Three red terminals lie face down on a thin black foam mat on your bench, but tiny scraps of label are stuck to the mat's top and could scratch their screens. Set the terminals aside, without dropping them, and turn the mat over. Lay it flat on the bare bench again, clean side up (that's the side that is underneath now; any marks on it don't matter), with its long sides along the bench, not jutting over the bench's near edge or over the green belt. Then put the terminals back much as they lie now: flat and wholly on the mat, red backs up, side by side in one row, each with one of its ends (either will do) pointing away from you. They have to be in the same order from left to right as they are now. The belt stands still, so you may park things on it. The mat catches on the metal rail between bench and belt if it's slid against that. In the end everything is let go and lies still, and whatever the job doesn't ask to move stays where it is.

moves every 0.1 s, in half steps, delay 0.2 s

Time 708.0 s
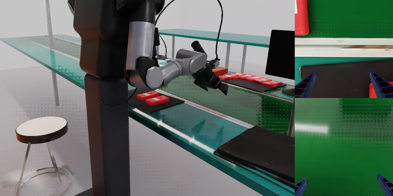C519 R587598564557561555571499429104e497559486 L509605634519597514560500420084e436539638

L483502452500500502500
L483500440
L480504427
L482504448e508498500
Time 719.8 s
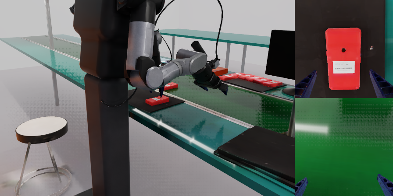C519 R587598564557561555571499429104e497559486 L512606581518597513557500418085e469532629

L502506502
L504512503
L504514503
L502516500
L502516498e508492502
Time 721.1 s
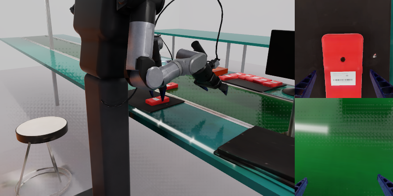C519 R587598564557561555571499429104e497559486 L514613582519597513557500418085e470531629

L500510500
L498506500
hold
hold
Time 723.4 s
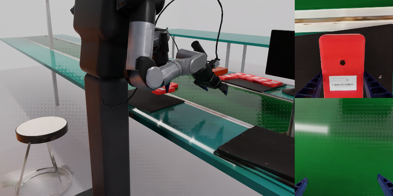C519 R587598564557561555571499429104e497559486 L524606596517598512556500417061e470524635

L547496564
L545496562e500498502
L545496564e502498498
L543500561
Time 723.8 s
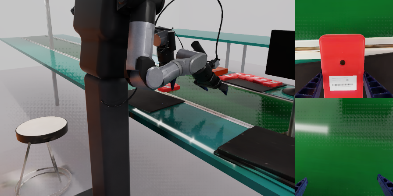C519 R587598564557561555571499429104e497559486 L532606609517598512556500417061e470521637

L543498561
L545496562500496498490
L544496559
L528496536
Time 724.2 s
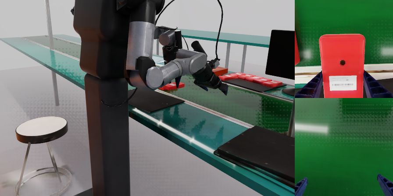C519 R587598564557561555571499429104e497559486 L540606621517598512556500417061e472520636

L522510525
L521524520
L516526523
L512520521
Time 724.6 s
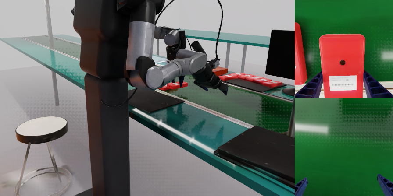C519 R587598564557561555571499429104e497559486 L546608629518598513557500418061e474520633

L510516514
L508514512
L507508505
L504506503
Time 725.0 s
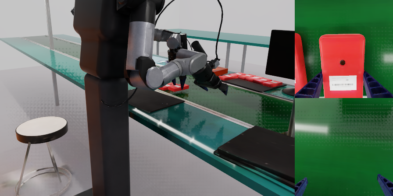C519 R587598564557561555571499429104e497559486 L548613632518598513557500418061e477521630

L502510500
L502512498
L502514498
L502510500
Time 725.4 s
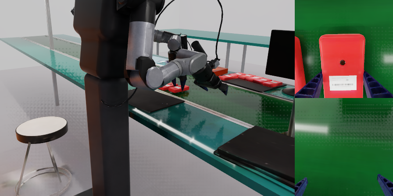C519 R587598564557561555571499429104e497559486 L549615633518598513557500418061e477522629

L500504502
hold
hold
hold
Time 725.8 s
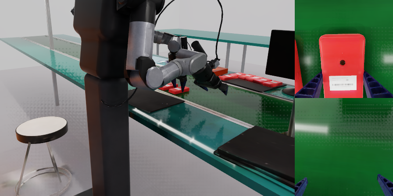C519 R587598564557561555571499429104e498559486 L549617633518598513557500418061e478523628

R476496508500490512500 L500500500500500500525
R454494516500480522500 L500500500500500500525
R459486514498480520500e560486463 L498470502500500500522
R461488513499482518500e560484465 L496440501500498500505
R467492512497484516500 L500434500
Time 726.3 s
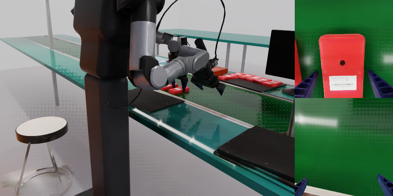C519 R581598566545567560576507435104e502558484 L548616633518598513558500418082e477522628

R467492514499486516500 L474454495
R462490515501484518500 L445470500498500502500
R468494510499484516500 L437482498
R470494508497486516500 L440490495495498503500
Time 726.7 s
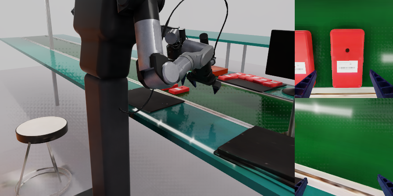C519 R572596569528572564582517445104e511555480 L544605634518598513559500419085e473518636

R463494511499484518500 L431498497
R469492512499486516500 L437500500497498504500
R466496510497486518500 L435500498
R455494512496484520500 L431500499497498504500
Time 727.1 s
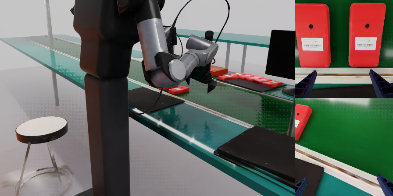C519 R564595572511575565584528454104e517554481 L531604634516598511560500420085e462517644

R462496509497488516500 L441502501e454508516
R459500510493490517500 L443500499497498504500e453508513
R449504511488490518500 L435500500
R461500511493492513500 L449500500497498504500
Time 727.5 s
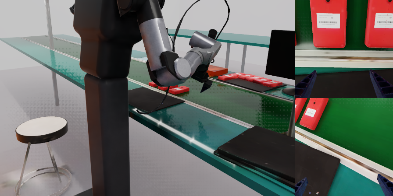C519 R556595573495577563584538461104e521554484 L519604635514599510561500420085e452517649

R458504508491496513500 L450500496
R448510506485498513500e520494512 L439498500498498502500
R464506509490498508500e522490502 L455500501
R469508502489500506500 L460500498498498502500
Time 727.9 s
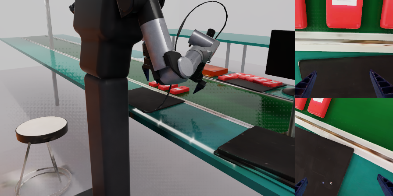C519 R546596575484581557581544461104e524553488 L507604635512599509562500421085e443516652

R459512502482504507500 L447498500498498502500
R450516505478504506500 L435500502497498504500
R452516505479506504500e517494518 L441500499497498504500
R457518502479508502500e522490512 L445500500
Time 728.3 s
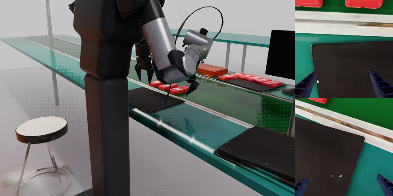C519 R538598575480586548578543454104e527553490 L496605636510599508563500422085e434514654

R464518497480508498500 L447500498498498502500
R466518496480508498500 L452504495
R465516499480508498500 L457506492498498502500
R472516499482510497500e524488521 L462508487
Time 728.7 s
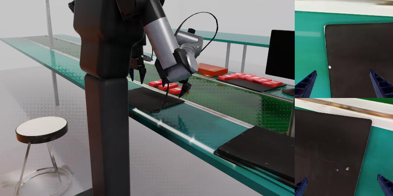C519 R530602575482592535573536442104e529552494 L485605636508599507564500423085e425511655

R474516499484510497500e531484516 L464510487
R491510496489502496500 L478506490
R486510497491504496500 L482508490
R486512497489508496500e519490518 L484508489e487512495
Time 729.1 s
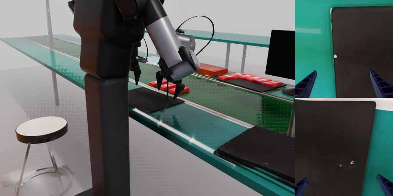C519 R525605574486596525569527433104e532551499 L478607634508600506564500423085e420509654

R484510499490504498500e528482514 L484508489
R496506499493502497500 L492504490
R493506497492504498500 L491504492
R490506498492504498500 L489506492
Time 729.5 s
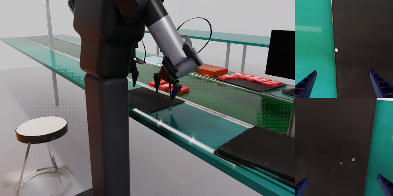C519 R522607574489598519567521429104e535549502 L475608632507600506564500423085e417510654

R496504501e529480508 L493504495
R496504501496502499500e535474507 L493502495
R501506496495502495500 L491504492
R494504499 L493504495
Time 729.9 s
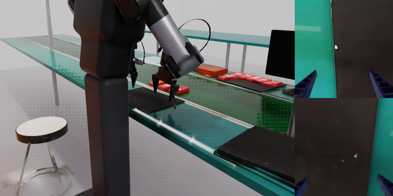C519 R520608573490598515565518426104e537548504 L473609631508600506564500423085e417511653

R496502499496502499500e518484510 L495502495
R498502500e524480511 L495502495
R504502499 L497502495
hold
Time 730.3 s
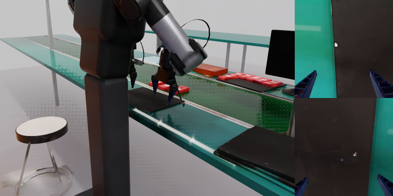C519 R519609573491599512564515424104e540545506 L472610630508600506564500423085e416511653

hold
hold
R502506500 L498504500500498502460
R502510500 L498508500500498502460
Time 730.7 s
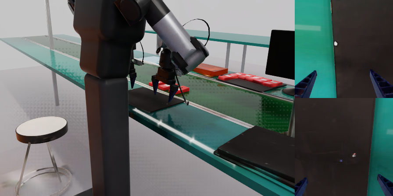C519 R519609573491599512564515425104e541544506 L472610630508600506564500423085e416511653

R502510500498498500500 L496508501500498502460
R502510500e515486505 L498510502500498502460
R500510502e517484505 L498512500500500502460
R504510499 L498512500500500500475
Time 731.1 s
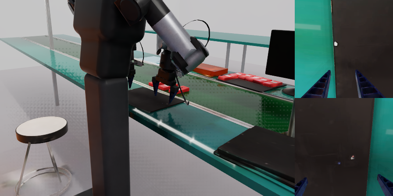C519 R520611573491599511564514425104e542544506 L472611630507600506565500424033e416512653

R500510498 L498512500500500500495
R500510500 L498512500
R500508500 L500510500
R498508498e508492502 L500510500
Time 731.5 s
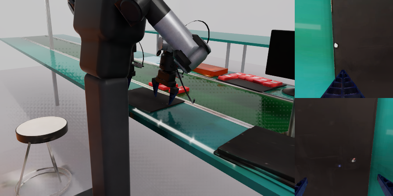C519 R520613573491599511564514425104e544542507 L472613630506600506565500424000e417513652

R496508499e510492502 L500510500
R502506498 L498510500
R500506500 L498508500
R500504500 L498508498
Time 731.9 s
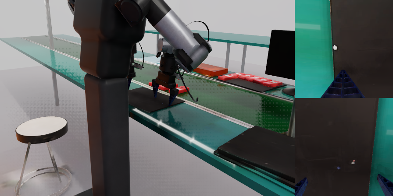C519 R520614573491599511565514425104e544541507 L472615630506600506565500424000e417515652

R500504500 L500508500
L500508500
R500500500 L500500500
L500500500
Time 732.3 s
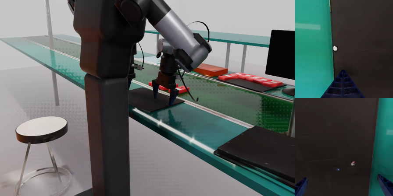C519 R520615573491599511564514425104e545541507 L472617630506600506565500424000e417515652

L500498500
hold
R500502500
R498506500
R498506502
R496508499
R496508499
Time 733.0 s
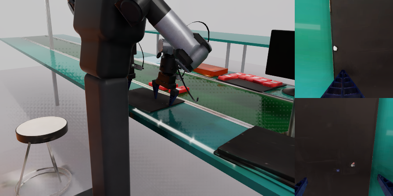C519 R520615573492599511565514425104e544541507 L472617630506600506565500424000e417515652

R498508500
R498508500
R496508499
R500500500
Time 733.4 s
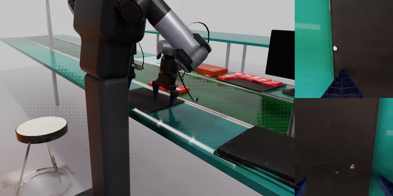C519 R520616573491599511565514425104e544541507 L472616630506600506565500424000e417515652

hold
R500498500
hold
R495500505
R489502512
R489500514
R487500514
R487500514
R490492508511500508500
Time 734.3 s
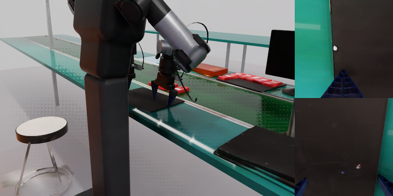C519 R519616575491599511564514425104e544542508 L472616630506600506565500424000e417515652

R493484507521500516500
R495486503518502514500
R496484501519502516500
R496480501526500523500
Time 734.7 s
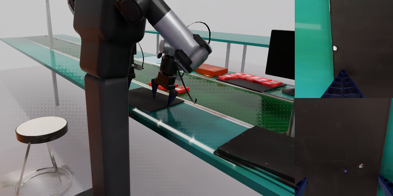C519 R518615576486597518563523426104e544542503 L471616630506600506565501424000e417515652

R500486502517500516500
R500486502517502516500
R500482500526500521500
R500488500519502516500
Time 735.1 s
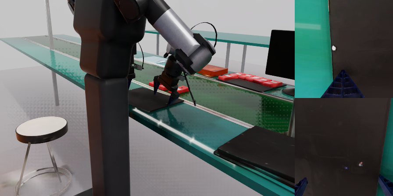C519 R518612575474592531560540431104e545541493 L471616630506600506565501424000e417515652

R500490498517502516500
R501484496524500523500
R505484497530504526500
R507486497530504526500
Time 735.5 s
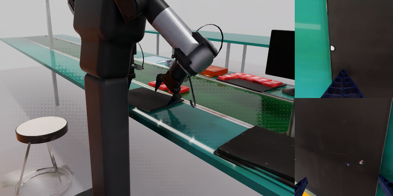C519 R519610575463582544554558439104e543540484 L472616630506600506565500424000e417515652

R505488497526504525500
R505490497524504523500
R502494500519502518500
R500496502515502515500
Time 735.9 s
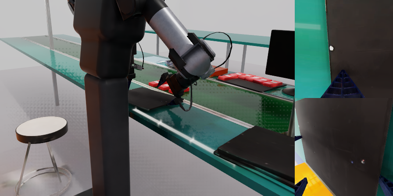C519 R519606574450563560542578453104e539540477 L472616630506600506565500424000e417515652

R497496504508502510500
hold
hold
hold
